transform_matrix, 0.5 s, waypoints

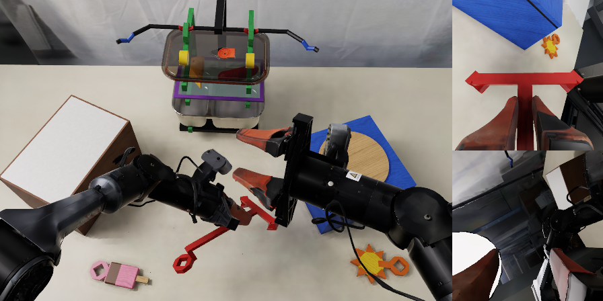R 245 -47 380, 47 86 -19, -47 6 -88, 59. L 256 -52 125, -7 -77 -63, -66 -43 61, 16. Camera -20 -20 849, 50 0 -86, 1 -100 0
right matrix: 0.748 -0.467 0.472 0.245 -0.503 0.064 0.862 -0.047 -0.432 -0.882 -0.187 0.380; gripper: 0.059
left matrix: 0.744 -0.664 -0.073 0.256 -0.463 -0.434 -0.773 -0.052 0.481 0.609 -0.630 0.125; gripper: 0.016

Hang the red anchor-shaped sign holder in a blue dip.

right matrix: 0.748 -0.466 0.472 0.245 -0.503 0.064 0.862 -0.047 -0.432 -0.882 -0.187 0.380; gripper: 0.060
left matrix: 0.989 -0.150 0.017 0.313 -0.047 -0.410 -0.911 -0.042 0.144 0.899 -0.413 0.210; gripper: 0.000
